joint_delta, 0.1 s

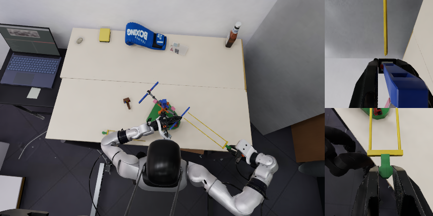R joints 100 -67 -90 -4 69 -5 87, 114 -301 222, 40 59 -71, 81 -58 -2, 14. L joints -43 48 -47 -38 31 4 -13, 243 -64 218, 36 -93 0, 0 0 -100, 18. Camera -13 14 1079, 33 1 -94, 6 -100 1

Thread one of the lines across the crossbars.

R503515496497504511489486 L500500500500500500500482
